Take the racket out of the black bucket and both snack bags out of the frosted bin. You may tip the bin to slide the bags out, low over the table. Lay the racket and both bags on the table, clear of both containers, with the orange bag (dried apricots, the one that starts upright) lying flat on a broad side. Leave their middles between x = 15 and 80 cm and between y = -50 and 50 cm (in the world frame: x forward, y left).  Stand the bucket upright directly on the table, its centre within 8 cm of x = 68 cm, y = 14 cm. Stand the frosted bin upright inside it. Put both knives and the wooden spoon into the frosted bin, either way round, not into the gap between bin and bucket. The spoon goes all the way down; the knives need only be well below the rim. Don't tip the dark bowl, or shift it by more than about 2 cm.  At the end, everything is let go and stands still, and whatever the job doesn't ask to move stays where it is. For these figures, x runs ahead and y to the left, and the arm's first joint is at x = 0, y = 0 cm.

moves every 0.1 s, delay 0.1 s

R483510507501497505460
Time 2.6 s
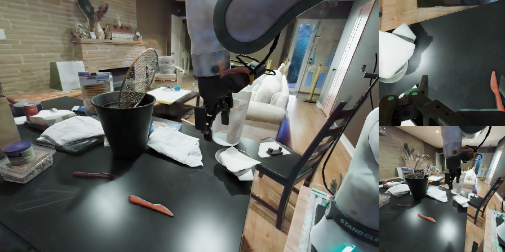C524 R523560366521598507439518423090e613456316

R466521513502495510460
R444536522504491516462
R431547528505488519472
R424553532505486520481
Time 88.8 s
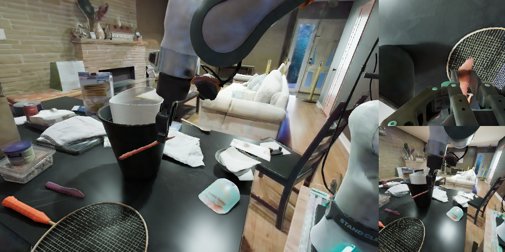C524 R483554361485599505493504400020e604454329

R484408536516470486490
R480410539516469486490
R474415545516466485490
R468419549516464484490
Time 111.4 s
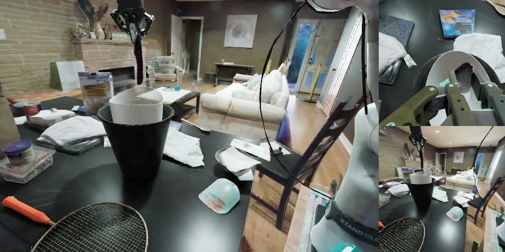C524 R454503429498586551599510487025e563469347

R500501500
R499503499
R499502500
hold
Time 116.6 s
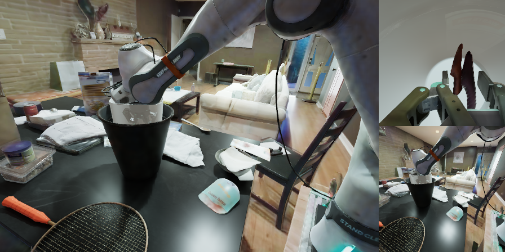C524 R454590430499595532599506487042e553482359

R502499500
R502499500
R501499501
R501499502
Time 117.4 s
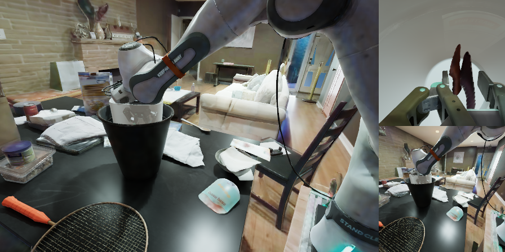C524 R454587430499594534599506486042e554480358

R499439495508501501500
R501427494508501501500
R502420496507501500500
R503414497507501500500
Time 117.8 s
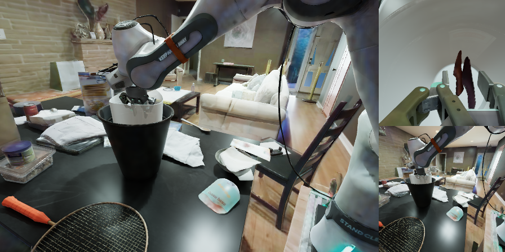C524 R453567429498591542599509486042e559474353

R502410500506501500500
R503411505504504501500
R504414510501506503500
R515444526498516508500
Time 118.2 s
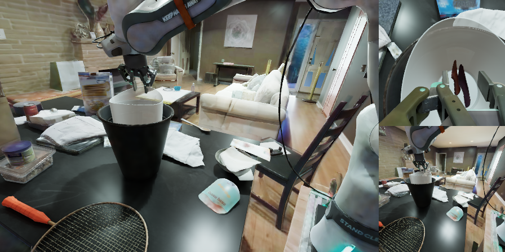C524 R456539429498588548598511482042e566468349

R524473538494525514500
R531497546491532518500
R534509549490536520500
R533511547490537522500
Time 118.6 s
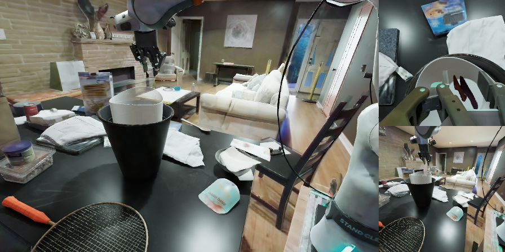C524 R467531442500589545586523454042e570466349

R531510544491537523500
R530508541491537524500
R530506540492537524500
R531506541492537525500
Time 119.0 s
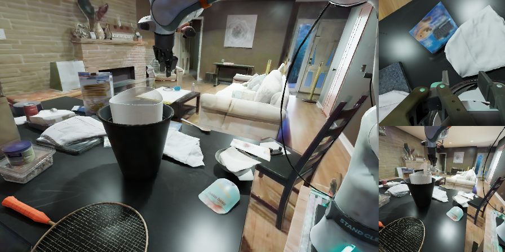C524 R479533457498592540555534424042e573466353

R532507542492537525500
R533513544492536526500
R534520547493536527500
R535531550494535528500
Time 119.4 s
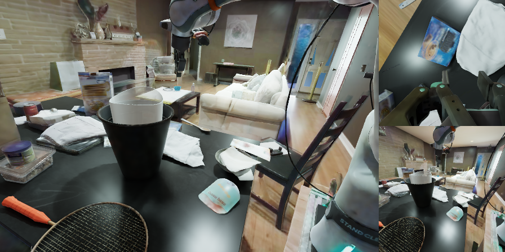C524 R492536471490593536513537408042e577465356

R536541552495535528500
R536551553497533528500
R534558555498532528500
R531565556499530528500
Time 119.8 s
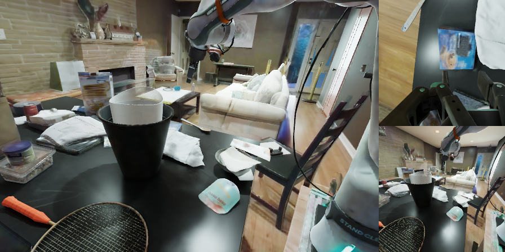C524 R506547486478590538470531410042e579467361

R530569556500529528500
R529571557501528527500e498532550
R528572557502526526500e504538557
R527573556502522523500
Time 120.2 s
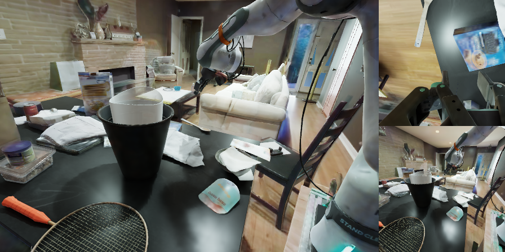C524 R517567500468582547437518425042e580473372

R527574555502520522500
R523574552503514518500
R518573551503510515500
R515573550504507513500
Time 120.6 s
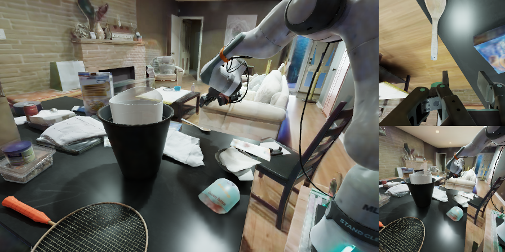C524 R527589509463576553423506436042e586485387

R514573548504505511500
R511563544504504510500
R511554540504503508500
R507533534504503506500
